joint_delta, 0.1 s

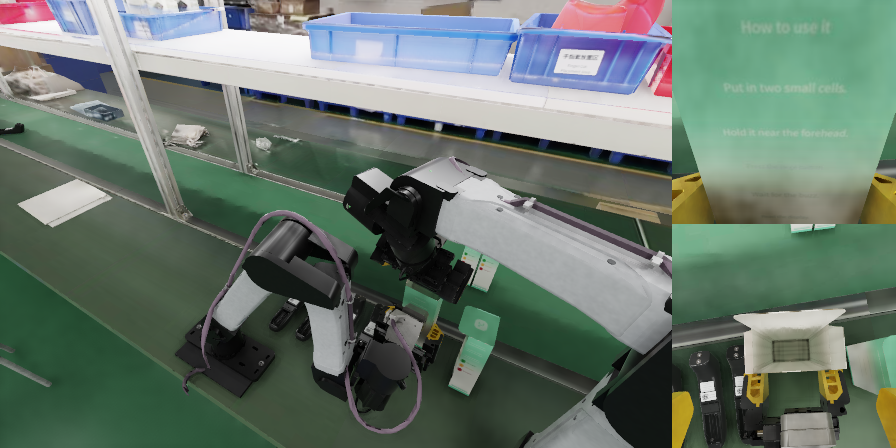R joints 69 87 88 -81 33 76, 182 -44 235, 55 -5 -83, -14 -99 -3, 93. L joints -84 124 38 74 -78 -12, 203 -51 78, 99 -10 -3, -10 -100 1, 66. Camera -233 -110 636, 69 39 -61, 49 -87 0

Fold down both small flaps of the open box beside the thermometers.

R455497444566484430501 L500500500500500500498
